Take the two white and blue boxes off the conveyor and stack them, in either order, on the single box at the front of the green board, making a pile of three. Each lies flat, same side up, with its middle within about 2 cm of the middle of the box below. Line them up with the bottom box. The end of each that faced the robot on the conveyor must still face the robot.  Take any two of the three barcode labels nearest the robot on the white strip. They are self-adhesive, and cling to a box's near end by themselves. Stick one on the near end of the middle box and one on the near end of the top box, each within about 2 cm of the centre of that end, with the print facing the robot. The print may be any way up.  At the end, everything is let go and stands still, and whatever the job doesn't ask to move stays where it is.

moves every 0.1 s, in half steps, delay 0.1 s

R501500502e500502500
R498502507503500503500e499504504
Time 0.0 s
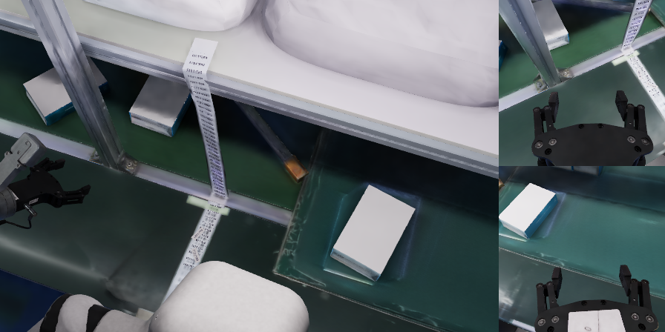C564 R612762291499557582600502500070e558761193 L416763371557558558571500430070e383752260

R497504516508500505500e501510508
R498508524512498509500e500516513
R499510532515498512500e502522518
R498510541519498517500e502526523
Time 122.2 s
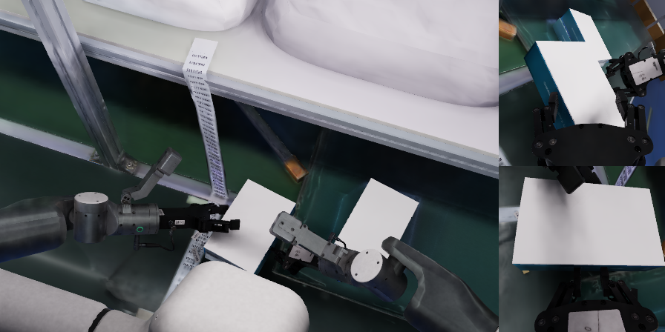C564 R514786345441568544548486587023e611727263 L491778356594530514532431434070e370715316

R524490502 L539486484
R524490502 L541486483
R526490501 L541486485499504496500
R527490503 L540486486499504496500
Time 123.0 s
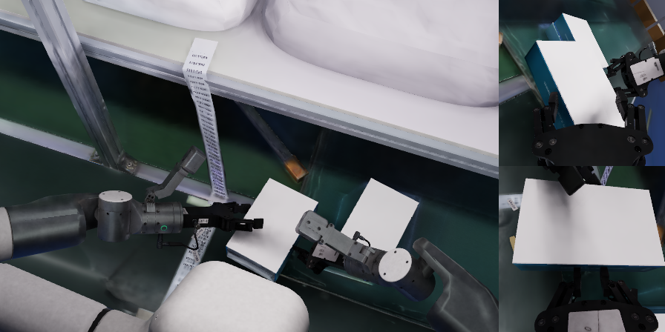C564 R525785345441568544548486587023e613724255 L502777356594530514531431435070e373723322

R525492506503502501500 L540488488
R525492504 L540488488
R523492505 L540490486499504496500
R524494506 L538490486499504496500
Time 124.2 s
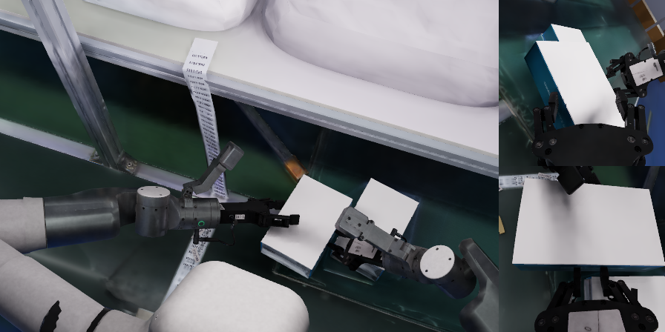C564 R542784346442568545549486586023e613722246 L519776358594530513531431434070e382736333

R515494505 L529492487499506496500
R513496506 L528492488
R517496507 L534494488
R524496506 L538494488
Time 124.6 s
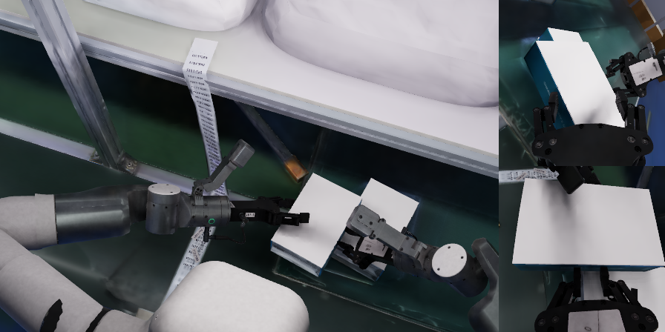C564 R547784347442568545549486586023e613721245 L524777359595530513530431434070e385739336

R524494506 L538492488
R522494507 L538492486
R522496507 L538494488
R521496505 L538494488
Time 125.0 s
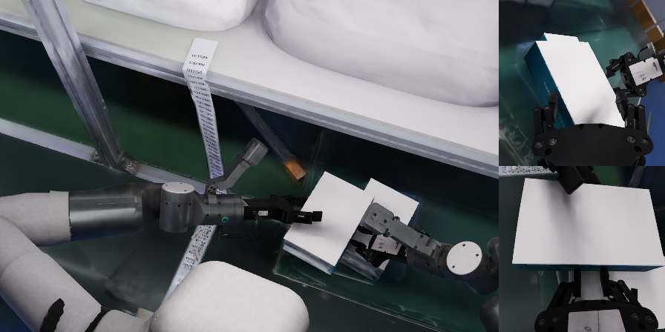C564 R553785348442568545549486586023e613721244 L530777360595530513530431434070e390743339

R512494504 L527492486
R512494504 L527492486
R519496506 L534494488e526526508
R522496507 L538494488e531528510
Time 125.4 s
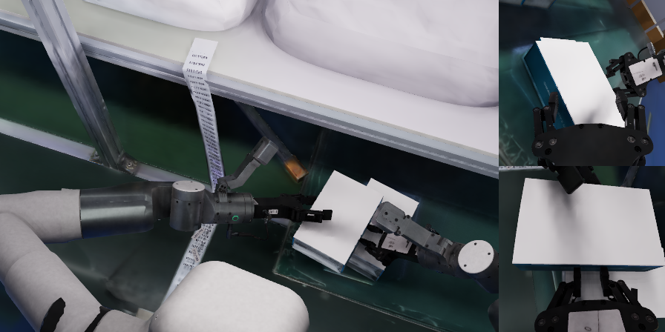C564 R557785349442568545549485586023e613721243 L535777360595530513530431434070e394746341

R521496505503500501500 L538494488
R521496505 L536494487
R521496505 L536494487
R521496505 L536494487
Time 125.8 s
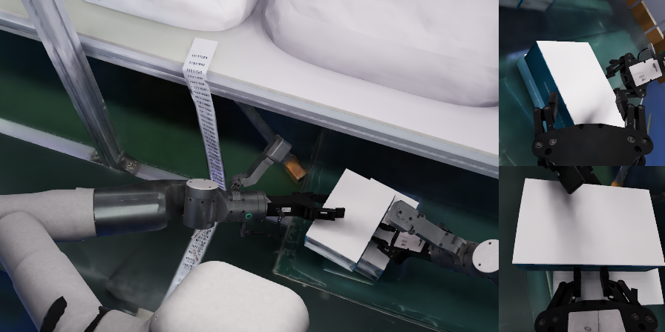C564 R563785349442568546550485585023e613721242 L540777361595529513530431434070e399749343

R513496506 L529494487
R511496507 L527494486
R513496506 L527496486
R513496506 L528496488
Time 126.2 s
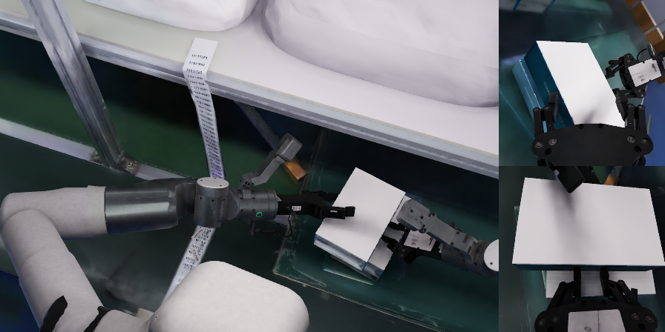C564 R568785350442568546550485585023e613721242 L545777362595529513530431434070e403751345

R511494507 L528496488
R508494505 L525498487
R506494506 L521498486
R504494505 L519496487
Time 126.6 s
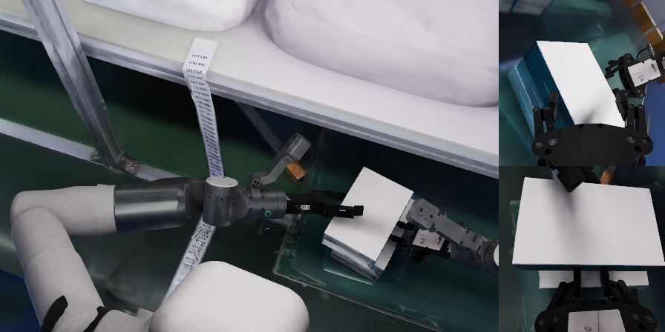C564 R571785350442568546550485585023e613721242 L548777362595529512530431434070e407753346

R502494506 L519496489
R502494506 L519498487
R502494506 L517498488
R500494506 L515498488
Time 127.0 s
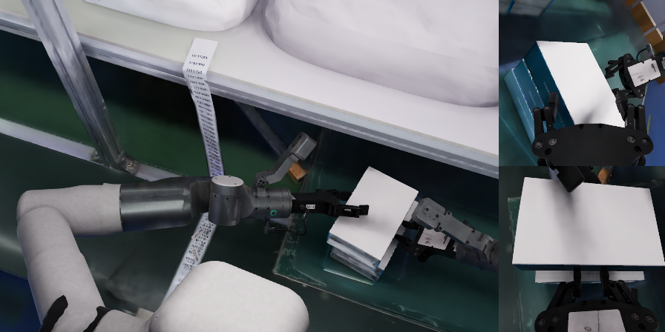C564 R574785350442568546550485585023e613721243 L551777362595529512529431434070e409753347

R498494507500500500500 L514498486498506501500
R498494505 L514498486
R498494505 L514496486
R498494505 L514496484
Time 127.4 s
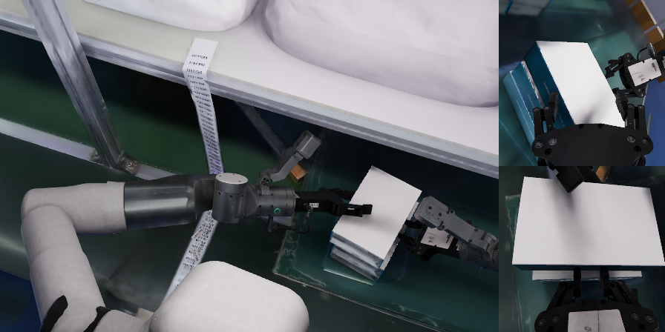C564 R575785351443568546551486585023e613721243 L552777363595530511529431434070e411753348

R498494505 L512496485
R498494505 L512498485
R498494505 L512498485
R498494505 L512498485
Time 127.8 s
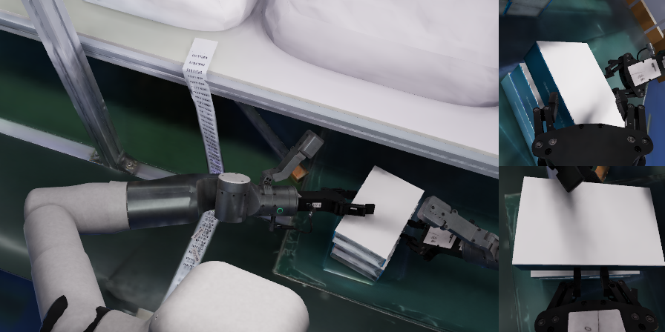C564 R576785351443568546551486585023e613721243 L553777363595530511529431434070e412754348

R498494505 L512498487
R498494505 L512498487
R496494506 L512498487
R496494506 L512498487
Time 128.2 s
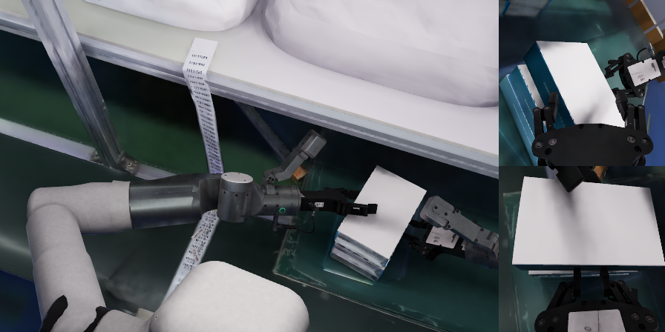C564 R577785351443568546551486585023e613721243 L555777363595529511529431434070e413754348

R496494506 L512498485
R493494505 L509498484
R491494505 L507498485
R491494505 L505496485
